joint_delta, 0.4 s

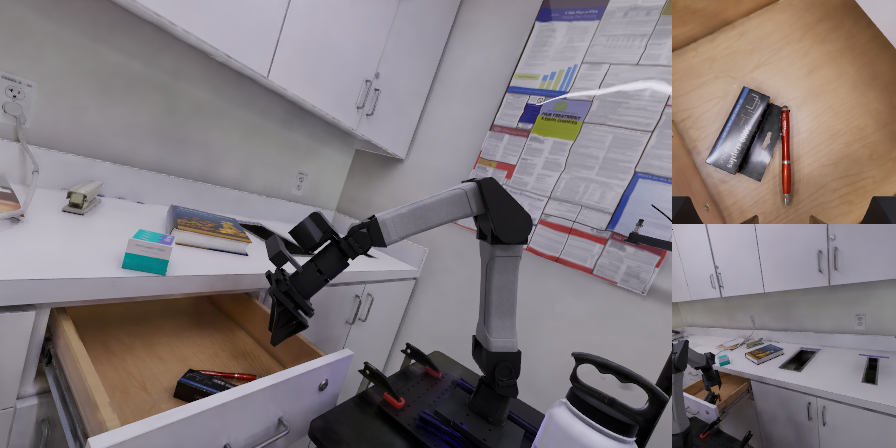R joints 36 109 70 -19 -9 -19, 343 259 -48, 34 43 -83, 83 -55 6, 41. Camera -37 708 259, 59 -80 -12, -74 -59 31

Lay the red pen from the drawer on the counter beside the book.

R481543510526458490501
